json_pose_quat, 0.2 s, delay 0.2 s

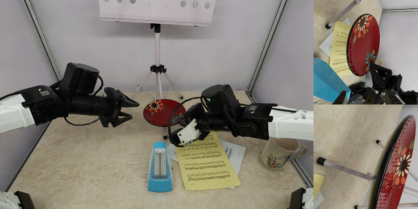R 263 -75 221, 57 61 -56, 37 41 83, 4. L 250 88 286, 42 -74 -52, 26 -45 85, 42. Camera -181 6 666, 77 1 -64, 0 -100 -1
{"right": {"position": [0.263, -0.075, 0.221], "rotation": [0.176, 0.319, 0.822, 0.437], "gripper": 0.004}, "left": {"position": [0.250, 0.088, 0.286], "rotation": [0.474, 0.843, 0.225, 0.121], "gripper": 0.042}}

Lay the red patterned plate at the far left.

{"right": {"position": [0.265, -0.071, 0.230], "rotation": [0.178, 0.318, 0.815, 0.451], "gripper": 0.000}, "left": {"rotation": [0.474, 0.842, 0.225, 0.122], "gripper": 0.043}}
